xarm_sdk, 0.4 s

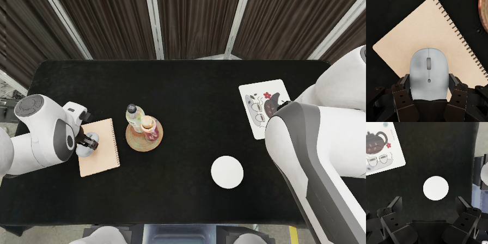R 326 -256 303, -2 3 -100, -100 3 2, 85. L 355 370 63, -1 0 -100, -32 -95 1, 59. Camera 147 -12 854, 37 2 -93, 5 -100 0
right.set_servo_cartesian([325.8, -256.0, 302.8, 178.9, 1.5, -91.6])
right.set_gripper_position(850)
left.set_servo_cartesian([354.7, 369.7, 62.9, 179.7, 0.4, -18.8])
left.set_gripper_position(586)

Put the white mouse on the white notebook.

left.set_servo_cartesian([361.1, 356.4, 46.1, 180.3, 0.2, -17.3])
left.set_gripper_position(188)
